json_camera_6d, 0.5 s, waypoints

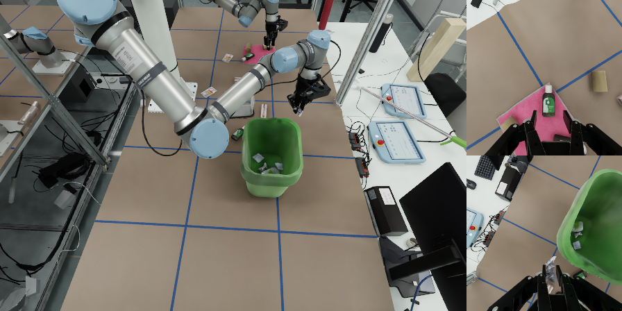R 282 -199 1036, 0 60 80, -93 30 -22, 27. L 252 -731 1614, 9 62 78, -57 68 -46, 61. Camera 1021, -1 -57 -82
{"right": {"position": [0.282, -0.199, 1.036], "rotation": [0.372, 0.743, -0.556, -0.928, 0.296, -0.225], "gripper": 0.027}, "left": {"position": [0.252, -0.731, 1.614], "rotation": [0.813, 0.406, -0.417, -0.574, 0.675, -0.463], "gripper": 0.061}}

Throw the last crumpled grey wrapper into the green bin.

{"right": {"position": [0.201, -0.157, 0.898], "rotation": [-0.046, 0.821, -0.570, -0.999, -0.032, 0.035], "gripper": 0.008}, "left": {"position": [0.252, -0.731, 1.615], "rotation": [0.814, 0.406, -0.416, -0.574, 0.673, -0.466], "gripper": 0.060}}
